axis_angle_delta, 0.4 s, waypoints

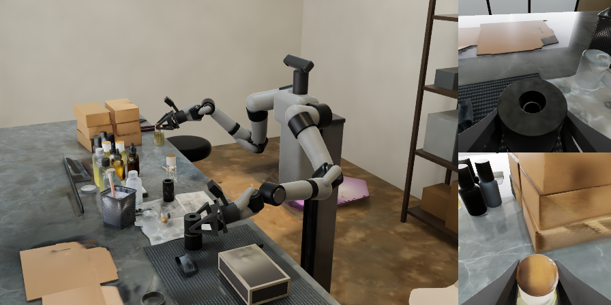R 500 -455 87, 92 -19 -35, -21 -98 -1, 33. L 633 477 73, 94 -21 -25, -22 -98 0, 50. Base. Camera 1007 1700 758, -35 -87 -34, -93 37 0

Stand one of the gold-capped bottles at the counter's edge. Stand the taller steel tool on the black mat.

right position: 0.0 0.1 -0.6; rotation: 0.58 0.39 0.71 0.2; gripper: 5.4
left position: 0.0 0.3 0.2; rotation: 0.81 -0.04 0.58 0.6; gripper: 7.6
base: 0.0 0.0 0.0
